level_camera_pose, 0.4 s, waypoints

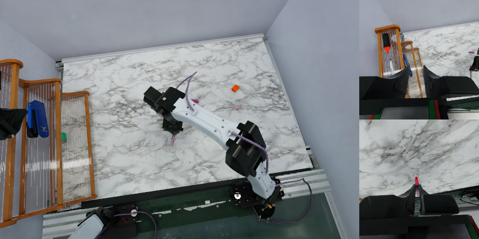R -27 697 142, 5 100 0, 98 -5 -17, 11. L -442 415 140, -3 46 89, 100 5 1, 37. Camera 766, 0 96 27, 100 0 0
R493674285505600500598495483011 L389604285497546589600505501037

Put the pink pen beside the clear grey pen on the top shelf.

R498667291501600502599499487000 L404604288499544590600507498038
